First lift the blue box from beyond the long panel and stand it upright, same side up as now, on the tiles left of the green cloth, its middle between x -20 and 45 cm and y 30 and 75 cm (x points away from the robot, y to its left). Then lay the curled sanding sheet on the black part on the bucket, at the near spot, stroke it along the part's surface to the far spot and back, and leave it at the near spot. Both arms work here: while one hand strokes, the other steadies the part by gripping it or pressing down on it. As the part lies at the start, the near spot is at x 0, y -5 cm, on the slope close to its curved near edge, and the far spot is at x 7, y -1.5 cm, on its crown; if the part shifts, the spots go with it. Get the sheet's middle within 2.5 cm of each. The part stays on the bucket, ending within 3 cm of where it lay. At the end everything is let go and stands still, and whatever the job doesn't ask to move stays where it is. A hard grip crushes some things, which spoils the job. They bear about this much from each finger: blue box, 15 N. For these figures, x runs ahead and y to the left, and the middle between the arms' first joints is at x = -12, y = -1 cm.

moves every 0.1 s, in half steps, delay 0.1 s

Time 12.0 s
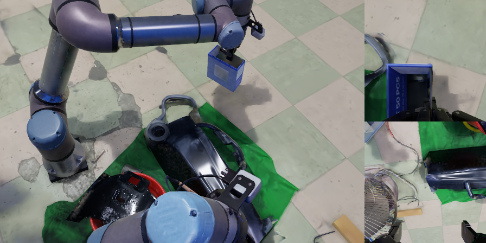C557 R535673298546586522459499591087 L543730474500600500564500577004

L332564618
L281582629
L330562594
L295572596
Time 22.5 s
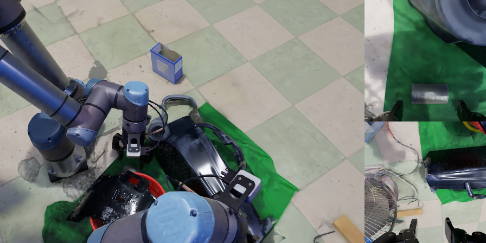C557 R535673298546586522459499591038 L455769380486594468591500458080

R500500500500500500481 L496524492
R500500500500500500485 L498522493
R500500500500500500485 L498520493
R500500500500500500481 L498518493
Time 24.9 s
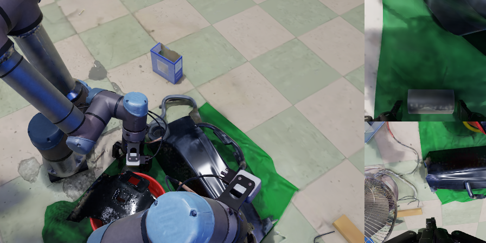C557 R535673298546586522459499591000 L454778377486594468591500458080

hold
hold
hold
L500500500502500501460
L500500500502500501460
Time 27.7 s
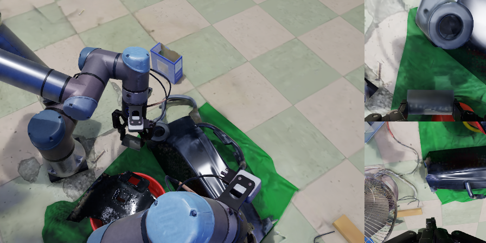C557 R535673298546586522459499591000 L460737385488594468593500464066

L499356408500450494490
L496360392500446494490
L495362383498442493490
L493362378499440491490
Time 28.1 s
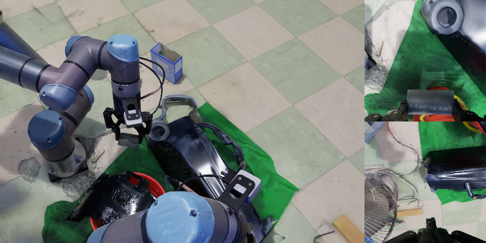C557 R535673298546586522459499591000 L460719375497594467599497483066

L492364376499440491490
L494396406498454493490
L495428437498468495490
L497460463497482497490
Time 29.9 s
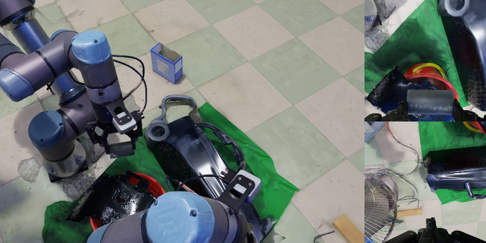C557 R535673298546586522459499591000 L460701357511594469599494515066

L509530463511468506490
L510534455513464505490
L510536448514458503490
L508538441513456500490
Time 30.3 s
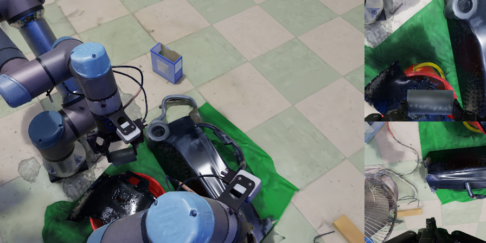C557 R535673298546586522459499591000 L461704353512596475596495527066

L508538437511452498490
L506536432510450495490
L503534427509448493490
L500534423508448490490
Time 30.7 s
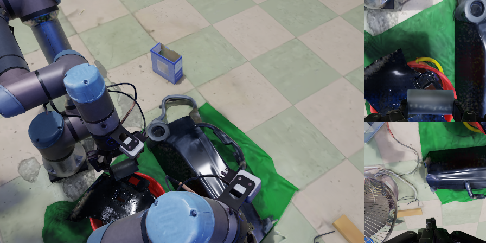C557 R535673298546586522459499591000 L462708346517597482589493545066

L497532420505450487490
L495528420502450484490
L491526418498452482490
L489522419496454482490
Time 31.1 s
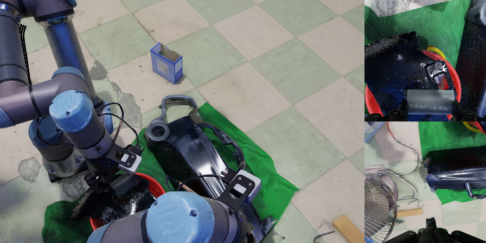C557 R535673298546586522459499591000 L462712337524596489577488563066

L486518422492458482490
L484516426492462482490
L482514432489466483490
L482512438489470483490
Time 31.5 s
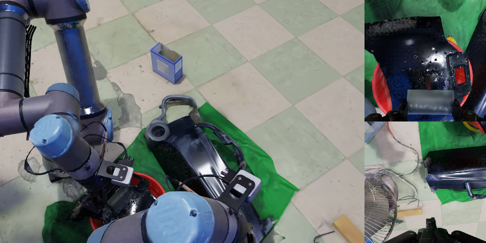C557 R535673298546586522459499591000 L460714327533594492563484576066

L483508447490474486490
L486506457491480488490
L490504469493486491490
L492504480496490494490
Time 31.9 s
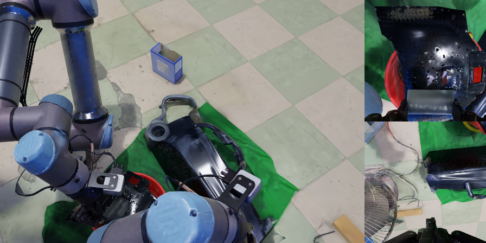C557 R535673298546586522459499591000 L458715321540592492553484583066

L496502488497494497490
L498502493
L499502497
hold
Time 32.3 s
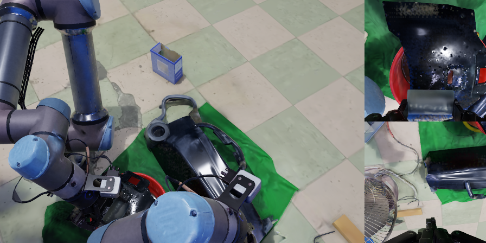C557 R535673298546586522459499591000 L458715319541591492550484585066

hold
hold
hold
hold
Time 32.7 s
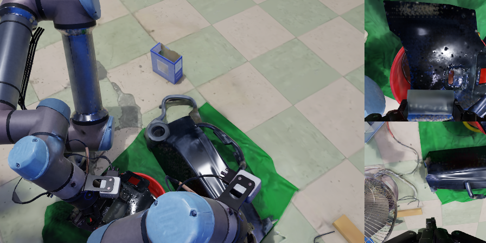C557 R535673298546586522459499591000 L458715319542591492550484585066

R497510503499496504500
R488536510495488513500
R470576519492474527500
R446620532489458543500
R415658540487442559500
R383684547491426573500
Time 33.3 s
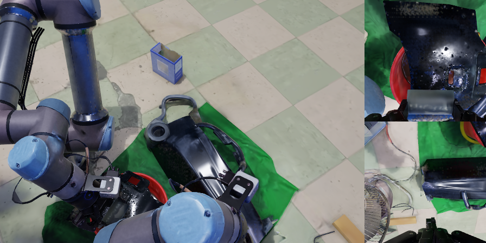C557 R532680300535591523451497587000 L458715319542591492550484585066

R351692548495416583500
R321686548503410592500
R300666542512410596500
R286638538520414599500
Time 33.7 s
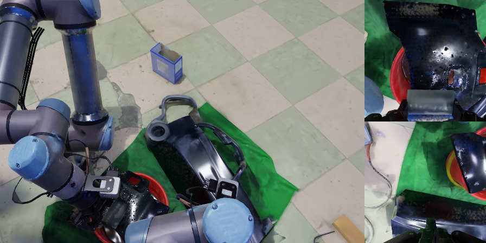C557 R516703306495597525428479567000 L458715319542591492550484585066

R287604529527422597500
R300572523531432590500
R323544519533444580500
R355522513529458566500
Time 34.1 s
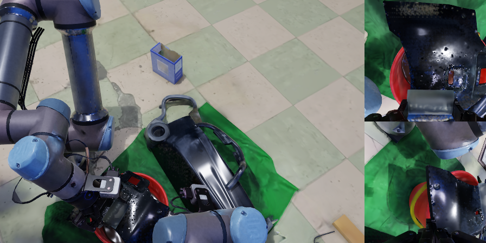C557 R491718310450583524426444538000 L458715319542591492550484585066

R394510511523472549500
R432502505516482533500
R461500503508490520500
R480500501505494510500
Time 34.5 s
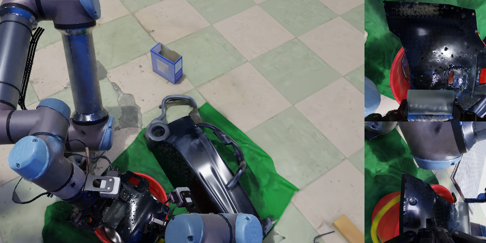C557 R476720311429567523437426521000 L458715319542591492550484585066

R489500500
R496500501
hold
hold
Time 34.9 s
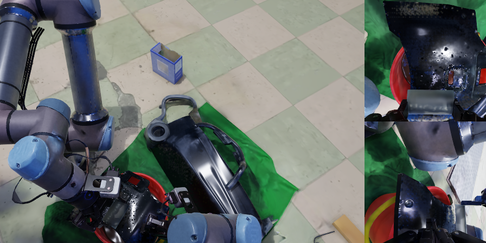C557 R475720311427564522438423519000 L458715319542591492550484585066

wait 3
R500504500 L500506500
R500508500 L500510500
R500510500 L502514501
R500512500 L502516501
R500512500 L502518501
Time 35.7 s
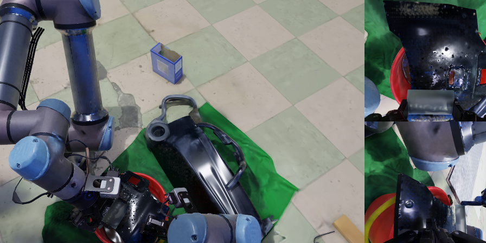C557 R474720311426564522439423518000 L458716319542591492550484585066

R500512500 L502518501
R502510501 L502518501
R502510501 L502516501
R502508501 L501514503
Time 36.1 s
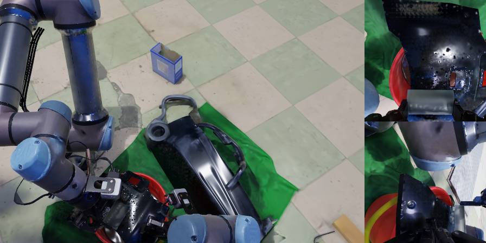C557 R474722311426564522439423518000 L458718319542591492550485585066

R500508500 L501514503
R500506500 L501512503
R500504500 L502512501
L502512501
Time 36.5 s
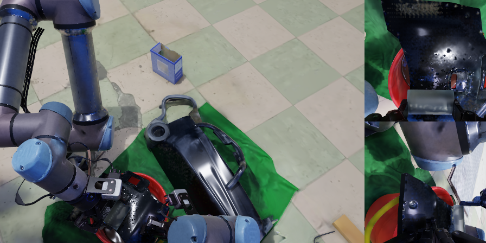C557 R474723311426564522439423518000 L458719319542591492550485585066

L502512501
L501512503
L501512503
L501512503
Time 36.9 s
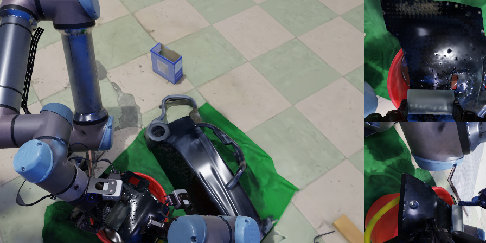C557 R474723311427564522439423518000 L458720319542591492550485585066

L501512503
L502512501
L502510501
L500508500
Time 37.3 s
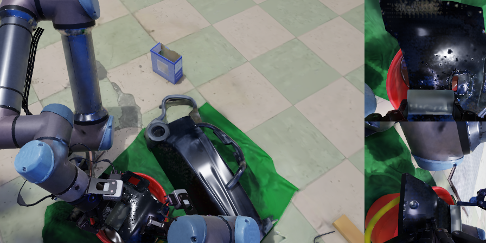C557 R474723311427564522439423519000 L458721319542591492550485585066

L500508500
L499506502
L499504502
hold
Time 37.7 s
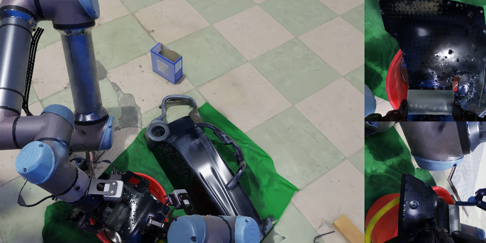C557 R474723311427564522439423519000 L458721319542591492550484585066

hold
hold
hold
R500502500 L500500500
L500502500
hold
hold
hold
hold
R500504500
R500504500
R500504500
hold
hold
hold
hold
L500502500
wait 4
L505500504
L507498509499500502490
L514496516
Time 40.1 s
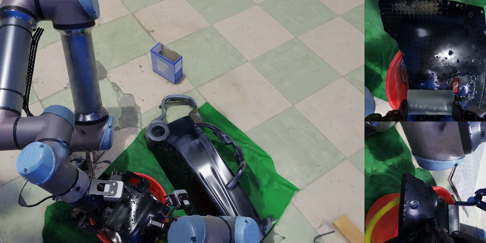C557 R474723312427564522439423519000 L458722319542591492550484585066

L518496521499500504490
L520496526498500506490
L521494529498500506490
L520496526498500506490
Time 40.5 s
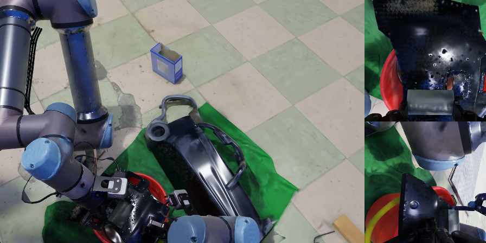C557 R475723312427564522439423519000 L460722321540591492550485585066

L518496526
L518496526496500505490
L517496523
L515498523
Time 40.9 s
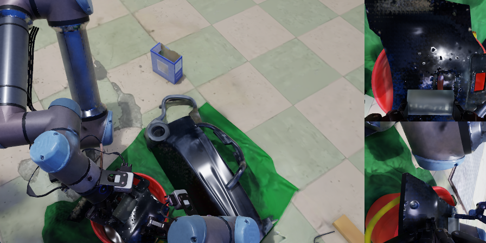C557 R475723312427564522439423519000 L463721324538592491551487585066

L514498520
L512498519499500504490
L513498517
L511498517
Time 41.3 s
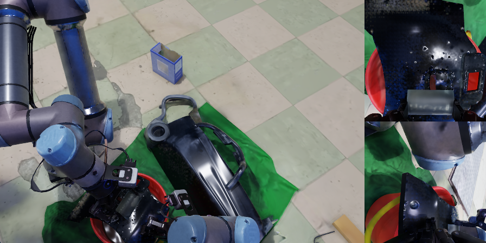C557 R475723312427564522439423518000 L464721327537592490551489585066

L511498517
L510500514
L509500512499500502490
L507500511
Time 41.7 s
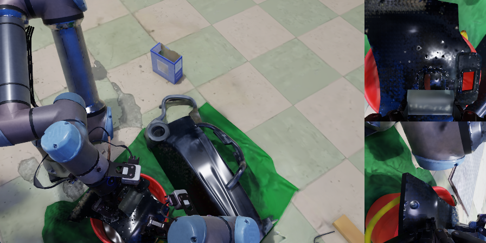C557 R475723312427564522439423518000 L466721328536593489551490585066

L507500511
L507500511
L507500511
L507500511499500502490
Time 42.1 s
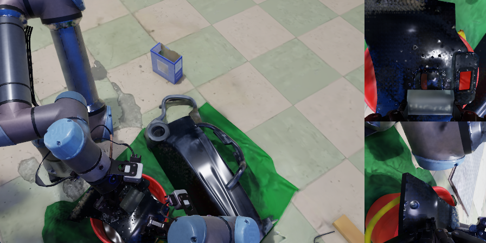C557 R475723312427564522439423518000 L466721329536593489551490585066

L505500510
L505500508
L504500508
L504500508
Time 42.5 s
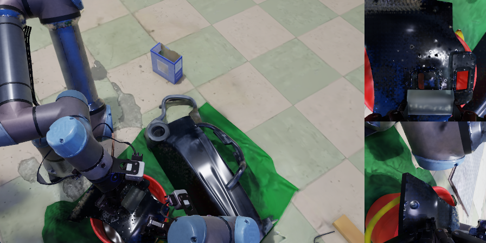C557 R475723312427564522439423518000 L467721330535593489551491585066

L504500508
L505500508499500502490
L505500508
L505500508
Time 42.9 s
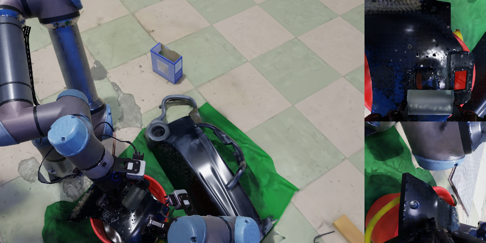C557 R475723312427564522439423518000 L468721331535593488551491585066

L504500508
L504500506
L502500505
L501500504
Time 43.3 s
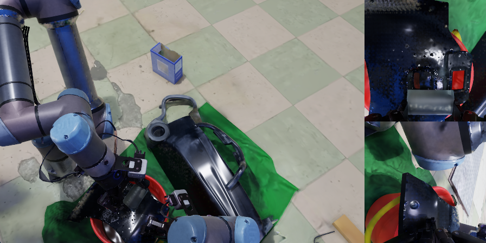C557 R475723312427564522439423518000 L468721331534593488551492585066

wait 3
L496502499
L494502494
L488502487503500499490
L484502479
L479504475504500495490
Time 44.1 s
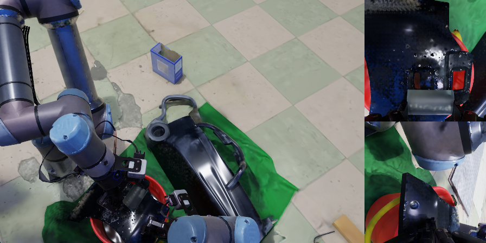C557 R475723311427564522439423519000 L468721331535593488551492585066

L476504472504500495490
L479502475
L479502475
L481502476501500496490
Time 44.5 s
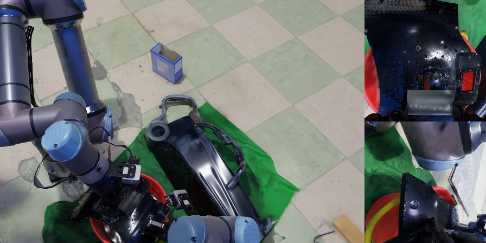C557 R474723311427564522439423519000 L465721328536593489551490585066

L483502477501500496490
L484502479
L485502482503500497490
L487502483
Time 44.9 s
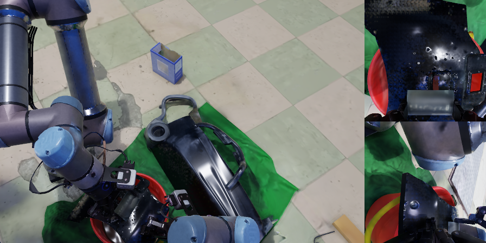C557 R474723311427564522439423519000 L463722325538592490551488585066

L486502484503500497490
L488502485
L488502487
L491500488
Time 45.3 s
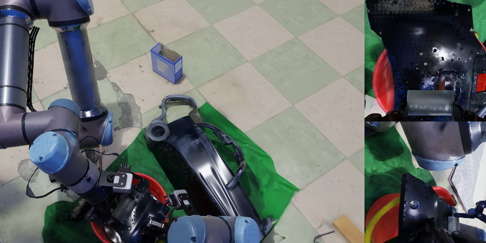C557 R474723311427564522439423519000 L462722323539592491551487585066

L491500490501500498490
L493500491
L493500491
L493500491
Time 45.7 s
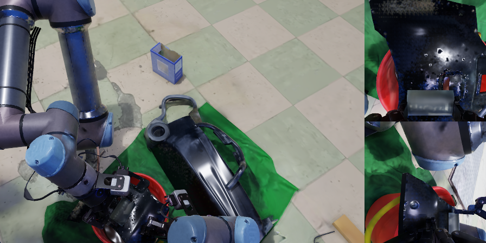C557 R474723311427564522439423519000 L461722322539591491551486585066

L495500492501500498490
L495500492
L495500492
L494500494
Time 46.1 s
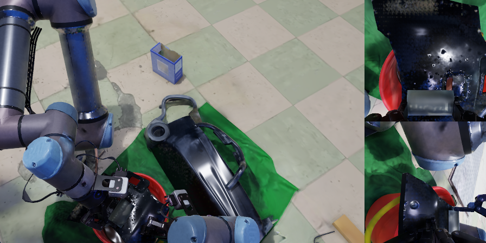C557 R474723311427564522439423519000 L460722321540591491550486585066

L496500494
L496500494503500499490
L496500494
L494500494
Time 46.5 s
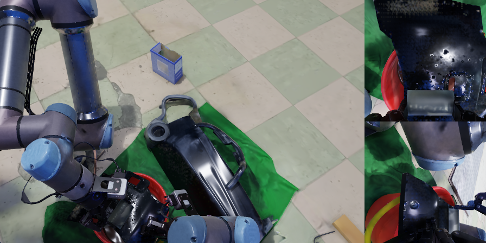C557 R474723311427564522439423519000 L460722321541591492550485585066

L494500494
L494500494
L494500494
L496500494
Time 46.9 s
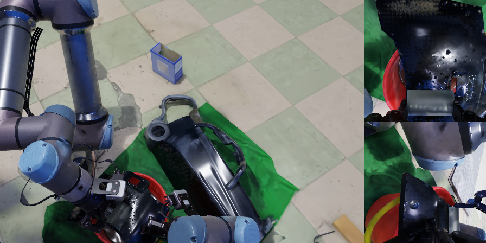C557 R474723311427564522439423519000 L459722320541591492550485585066

L497500497
hold
hold
hold
L498500499501500498514
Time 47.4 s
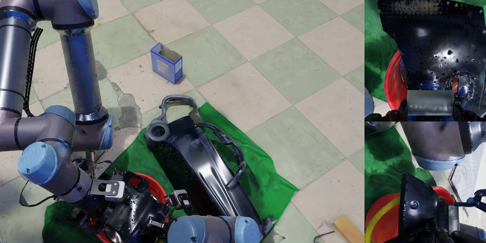C557 R474723311427564522439423519000 L459723320541591492550484585066

L498500499501500498514
L498500499501500498514
L500500500500500500514
L500500500500500500514
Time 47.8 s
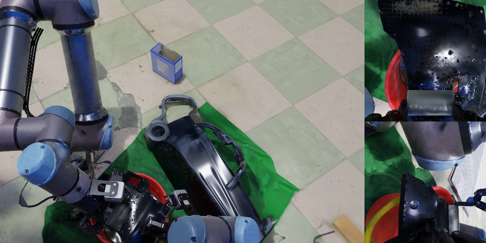C557 R474723311427564522439423519000 L459723319541591493550484585073

hold
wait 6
R500494500 L496492501
R500488500 L494484500
R500478500 L487472502
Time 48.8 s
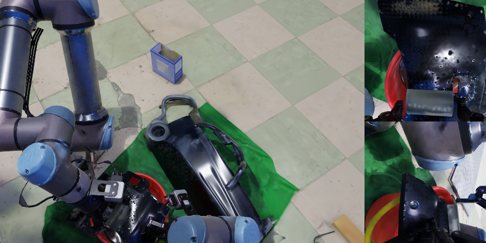C557 R474723312427564522439423519000 L459723320541591493550484585080

R500468500 L482462502
R507446498500500500514 L474444508
R514430497500500500506 L468428512
R536414490500500500533 L458408521
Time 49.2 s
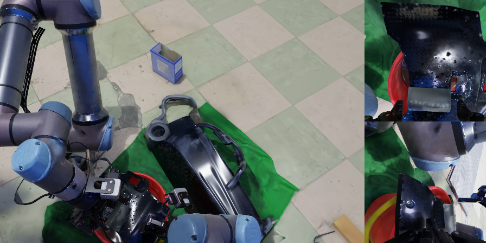C557 R475720311426564522439423519000 L456718320541591493550484585080

R555404484500502500533 L450392527
R572396477500502500540 L446382532500500500506
R584392475500500500540 L443376535500500500506
R591390471500500500540 L442372536500500500508
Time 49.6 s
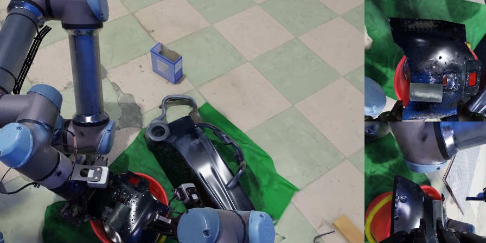C557 R480709310426564523439423519025 L451706323541591493550484585080

R594390470500500500540 L441370538500500500508
R572416477500500500540 L455402530500500500505
R550442484500500500539 L469432521
R529466491500500500531 L483462513
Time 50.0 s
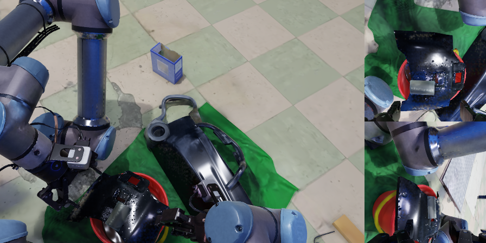C557 R491697307426564523439423519062 L444692326541591493550484585087

R515482495500500500519 L491480507
R507490498500500500506 L497490503
R503494499 L497496501
hold
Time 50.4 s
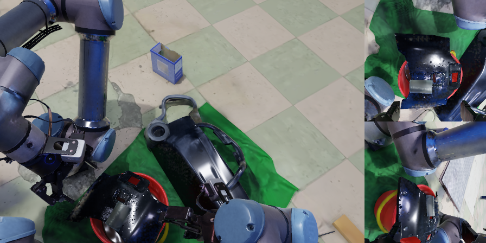C557 R493694306426564523439423519088 L443688328541591493550484585088

hold
hold
hold
hold
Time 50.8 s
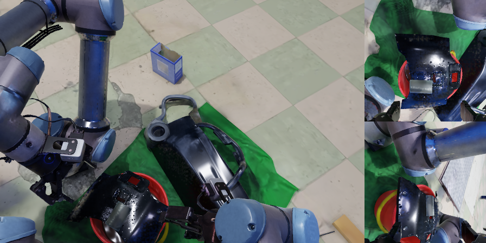C557 R493693306426564523439423519088 L442688328541591493550484585088

hold
hold
hold
hold
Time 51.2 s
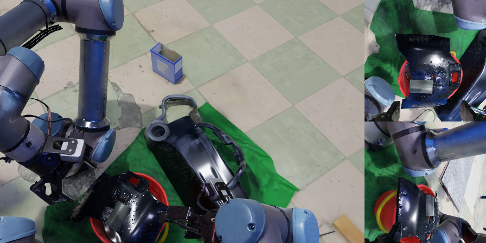C557 R493693306426564523439423519088 L442688328541591493550484585088

hold
hold
hold
hold
